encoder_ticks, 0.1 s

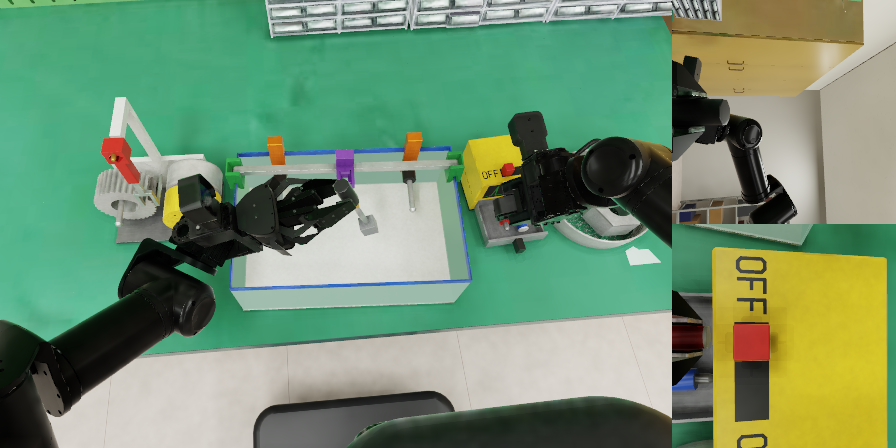R joints -49 -43 64 -68 -99 56 -34, 516 -299 43, 25 1 -97, 4 -100 0, 17. L joints -46 38 -90 -72 79 -47 -53, 453 18 286, 8 -95 31, -100 -8 -1, 20. Camera 151 58 862, 41 -4 -91, -10 -99 0
1486,1564,2774,1275,927,2686,1657,17,1522,2477,1028,1227,2943,1518,1447,20

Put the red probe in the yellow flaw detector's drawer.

1497,1573,2764,1286,941,2686,1667,0,1522,2477,1028,1227,2943,1518,1447,0
